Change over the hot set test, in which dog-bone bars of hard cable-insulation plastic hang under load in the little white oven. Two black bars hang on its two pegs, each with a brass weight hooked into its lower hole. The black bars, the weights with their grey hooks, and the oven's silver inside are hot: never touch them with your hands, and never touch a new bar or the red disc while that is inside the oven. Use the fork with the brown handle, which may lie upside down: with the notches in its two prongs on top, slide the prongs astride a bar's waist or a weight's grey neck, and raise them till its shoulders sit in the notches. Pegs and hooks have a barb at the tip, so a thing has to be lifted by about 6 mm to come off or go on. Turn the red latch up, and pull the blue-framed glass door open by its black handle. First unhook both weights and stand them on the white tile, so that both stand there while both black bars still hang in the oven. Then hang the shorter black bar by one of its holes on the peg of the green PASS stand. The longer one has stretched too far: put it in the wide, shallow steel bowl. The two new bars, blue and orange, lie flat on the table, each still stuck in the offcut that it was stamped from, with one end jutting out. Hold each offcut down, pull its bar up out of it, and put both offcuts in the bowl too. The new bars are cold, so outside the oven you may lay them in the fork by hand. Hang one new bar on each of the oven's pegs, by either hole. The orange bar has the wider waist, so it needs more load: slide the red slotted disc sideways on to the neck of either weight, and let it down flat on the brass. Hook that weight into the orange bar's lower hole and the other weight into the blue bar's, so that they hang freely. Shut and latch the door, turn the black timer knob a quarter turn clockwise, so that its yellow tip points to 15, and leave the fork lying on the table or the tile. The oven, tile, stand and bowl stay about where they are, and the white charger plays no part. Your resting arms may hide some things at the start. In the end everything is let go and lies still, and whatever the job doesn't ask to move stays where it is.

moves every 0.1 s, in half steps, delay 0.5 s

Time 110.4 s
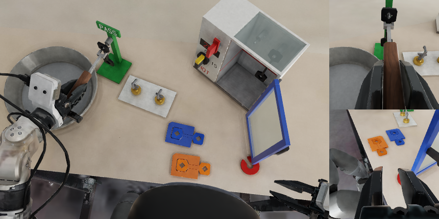C570 R553643260419541541546501589020e581605203 L452640319541536583590499456018e432633238

hold
hold
L502508500
L500514500500502500490
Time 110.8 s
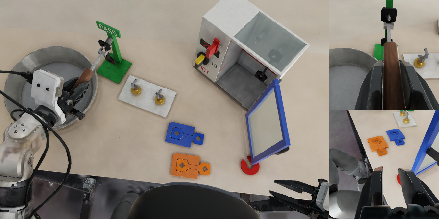C570 R553643260419541541546501589020e581605203 L453640320540537584590499457018e433633239

L498516500
L494520501500502500490
L496522501
L494522501
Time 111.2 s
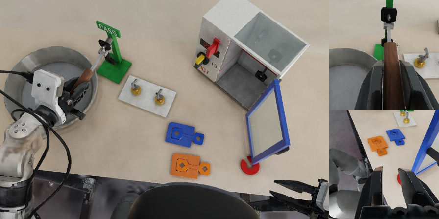C570 R553643260419541541546501589020e581605203 L453640320540537584590500457018e433633239

L496518499
L496512499
L498508498
L498506498
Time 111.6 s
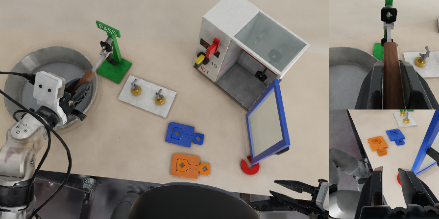C570 R553643260419541541546501589020e581605203 L453642320541536583590500456018e433634239

L498506498
L498506498
L498504498
hold
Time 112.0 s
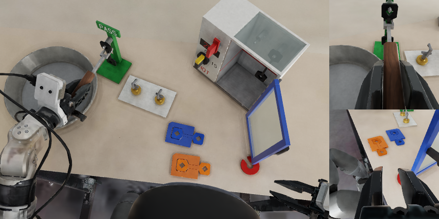C570 R553643260419541541546501589020e581605203 L453644320542536583590500456018e433634238

hold
hold
hold
L497502492
L495502485
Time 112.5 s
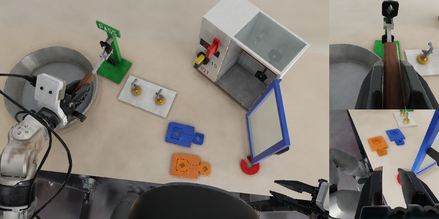C570 R553643260419541541546501589020e581605203 L453644320541537583590500456018e433634238

L495498481500498500490
L495492483504496501490
L490494477
L487496472
L485490470502502500490
L487486472504506499490
L511472472502512500490
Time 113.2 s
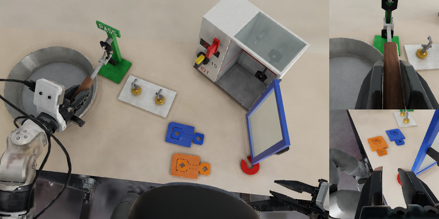C570 R553643260419541541546501589020e581605203 L452646317541538583590500456018e433634235

L538460473500518502490
L578450468496528503490
L602450466492534503490
L625458471492534501490
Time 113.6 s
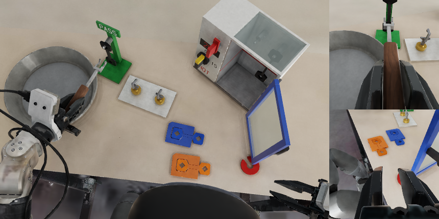C570 R553643260419541541546501589020e581605203 L449647313539539584591500458018e433634230

L635468473492532499490
L646492477487528498490
L649508481486526498490
L653520484486522498490
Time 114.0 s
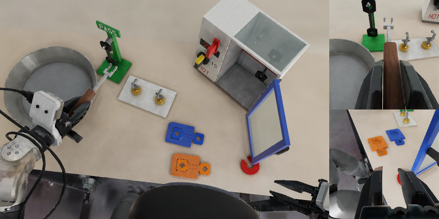C570 R553643260419541541546501589020e581605203 L457640308549539577584501446018e431631230

L654526486487518498490
L654524488492514499490
L652520488494510501490
L641506482498508502490
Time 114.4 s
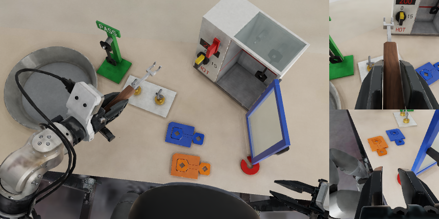C570 R553643260419541541546501589020e581605203 L481631306562538568573501432018e433631245

L626496479503506506490
L595496488503498506490
L571498500503492506490
L547504512501488504490
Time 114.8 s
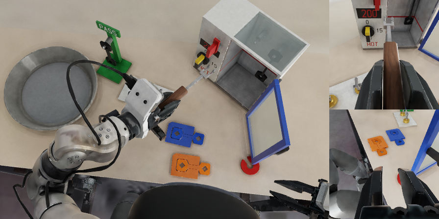C570 R553643260419541541546501589020e581605203 L508631306570537561567498425018e446634262

L535500516503488504490
L522500510503494504490
L513496504
L506494501
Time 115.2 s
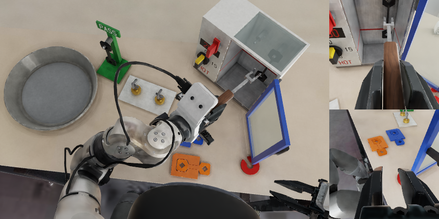C570 R553643260419541541546501589020e581605203 L529630303571537560565499424018e464635272

L506494499
L506494499
L506492499
L504494499
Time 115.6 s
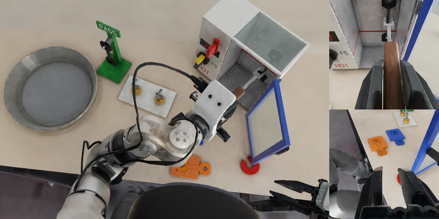C570 R553643260419541541546501589020e581605203 L534631305567538564570500428018e470634272

hold
hold
hold
L509500505500498500490
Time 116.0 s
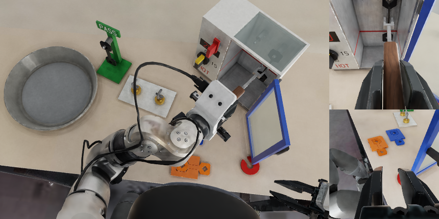C570 R553643260419541541546501589020e581605203 L534631306566538565570501428018e470634273

L516500509
L514500510
L510500510
L512500510500498498490
L510498509
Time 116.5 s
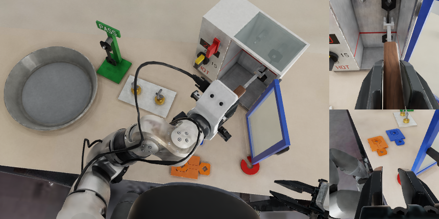C570 R553643260419541541546501589020e581605203 L535630306566538565569502428018e471634273

L510498509
L510498509
L507498507
L508498509500498500490
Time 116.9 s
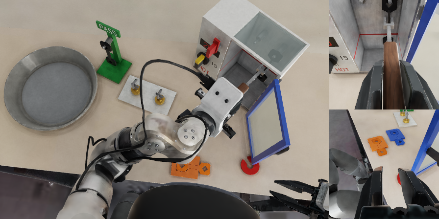C570 R553643260419541541546501589020e581605203 L537630307565538566571502429018e473633274

L512496510
L510498509
L505500503
L500498500
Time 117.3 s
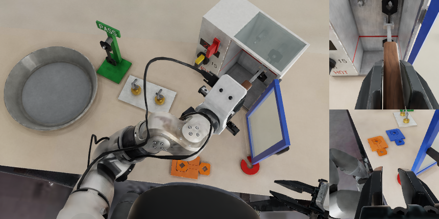C570 R553643260419541541546501589020e581605203 L538630309564538566571502430018e474632274

hold
hold
L500490500
L500482500
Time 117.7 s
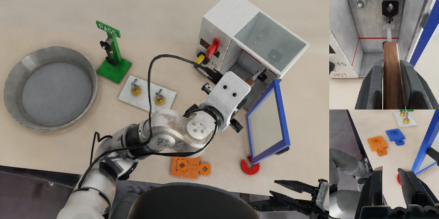C570 R553643260419541541546501589020e581605203 L540630310564538567572502430018e475632275

L502474500
L500474500
L500484500
L498494500
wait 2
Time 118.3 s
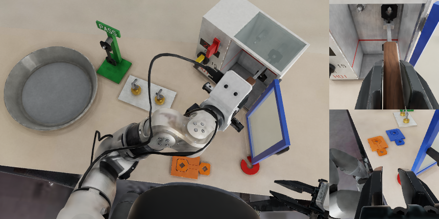C570 R553643260419541541546501589020e581605203 L540628310564537567571502430018e475631275

hold
hold
L495498497
L491500493
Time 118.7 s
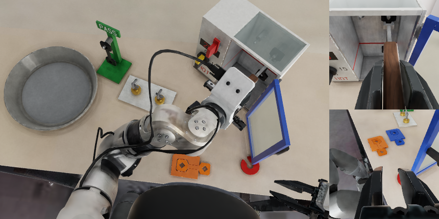C570 R553643260419541541546501589020e581605203 L540626310565537567571502430018e477629276

L490498488
L487502486
L487502486
L487502486
L485502484500500498490
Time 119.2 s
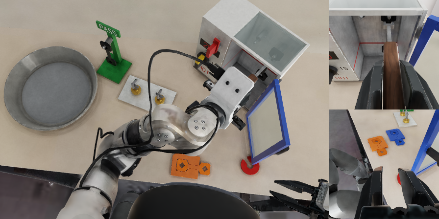C570 R553643260419541541546501589020e581605203 L540626310564538567571502430018e476629276

L481502481
L473504474
L466504469
L452520478500508500490
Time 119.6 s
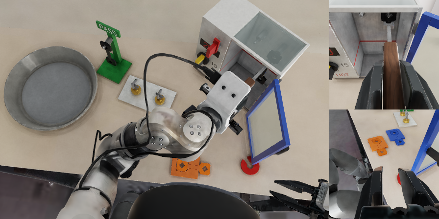C570 R553643260419541541546501589020e581605203 L538626308565537567571502430018e476631275

L439534490500514500490
L420544497502522502490
L413540499504526499490
L402530496504524499490
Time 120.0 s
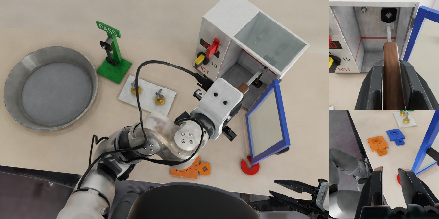C570 R553643260419541541546501589020e581605203 L535626305565537567572501430018e474632274

L401520492506522497490
L400502487505518495490
L400492483507514495490
L401478478509508494490
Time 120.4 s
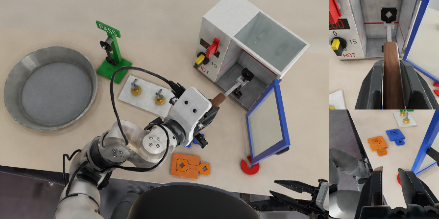C570 R553643260419541541546501589020e581605203 L522633302570539560565500424018e459636268

L399472477510504496490
L399464477510496498490
L397462477510492498490
L392464476510484500490
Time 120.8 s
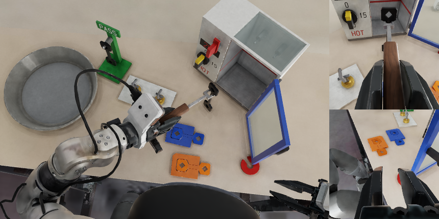C570 R553643260419541541546501589020e581605203 L504640299577540550555498417018e438634252

L392466476509480503490e502464402
L388470476507476503490e509466411
L390472476507474503490
L386476477505468503490
